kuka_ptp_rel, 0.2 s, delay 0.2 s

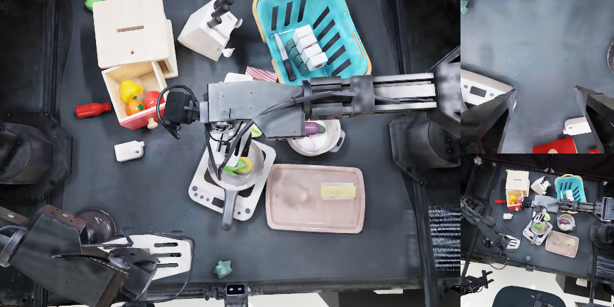R joints -2 25 -17 -5 90 13, 24 -23 129, 9 -15 -98, -96 23 -13, 56. L joints -30 6 11 0 72 59, -182 146 131, 1 0 -100, -1 100 0, 59. Camera -97 5 699, 13 0 -99, -4 -100 0

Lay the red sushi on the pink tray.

R: PTP_REL {A1 -1.99, A2 2.03, A3 -3.04, A4 -1.96, A5 3.48, A6 -1.29}
L: GRIP(59.5)
